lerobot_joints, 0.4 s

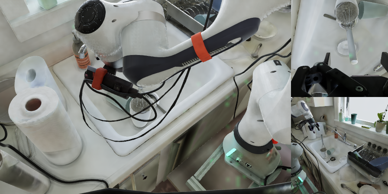R joints 48 -15 -3 -132 -26 106 121, 371 231 215, 17 -38 -91, 91 41 0, 88. Camera -37 519 796, 44 -37 -82, -64 -77 0
{"j1.pos": 47.8, "j2.pos": -14.9, "j3.pos": -2.9, "j4.pos": -131.9, "j5.pos": -25.8, "j6.pos": 106.5, "j7.pos": 121.4, "grip.pos": 100}

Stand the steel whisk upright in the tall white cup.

{"j1.pos": 47.4, "j2.pos": -14.3, "j3.pos": -2.5, "j4.pos": -131.5, "j5.pos": -25.8, "j6.pos": 106.4, "j7.pos": 121.5, "grip.pos": 100}
